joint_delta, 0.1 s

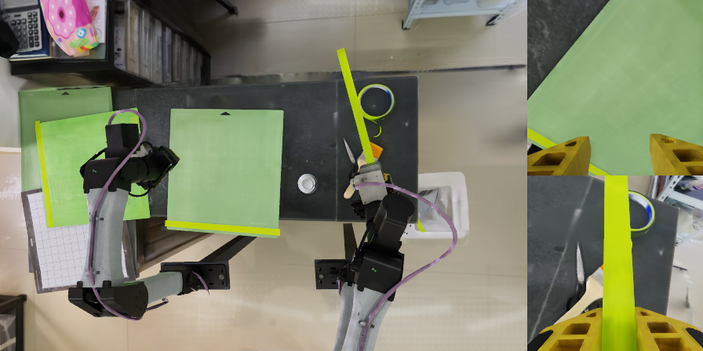R joints -19 51 42 -39 -11 -31, 259 -287 168, 68 -3 -74, 19 -96 21, 16. L joints 1 98 85 -74 3 -41, 323 224 149, 6 -5 -100, 65 -75 8, 37. Camera 289 -211 1055, -1 20 -98, -6 -98 -20

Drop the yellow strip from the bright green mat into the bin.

R432499485495518512495 L578488493513518612499
